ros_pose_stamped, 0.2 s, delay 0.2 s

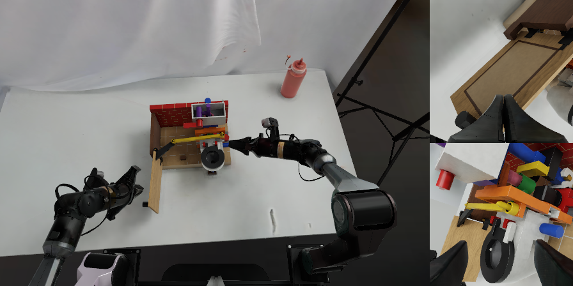R 342 -84 184, 31 87 -38, 35 -47 -81, 60. L 204 217 184, 39 -32 -86, 70 -51 50, 0. Camera -7 -10 940, 42 0 -91, -3 -100 -1
right_pose: {position: {x: 0.3421, y: -0.0845, z: 0.1842}, orientation: {x: -0.826, y: -0.071, z: -0.232, w: 0.508}}
right_gripper: {position: 0.0596}
left_pose: {position: {x: 0.2043, y: 0.2172, z: 0.1836}, orientation: {x: 0.863, y: 0.433, z: 0.106, w: 0.239}}
left_gripper: {position: 0.0000}

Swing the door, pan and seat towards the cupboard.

right_pose: {position: {x: 0.3317, y: -0.0870, z: 0.1744}, orientation: {x: -0.827, y: -0.023, z: -0.193, w: 0.527}}
right_gripper: {position: 0.0602}
left_pose: {position: {x: 0.2015, y: 0.2211, z: 0.1766}, orientation: {x: 0.869, y: 0.424, z: 0.114, w: 0.230}}
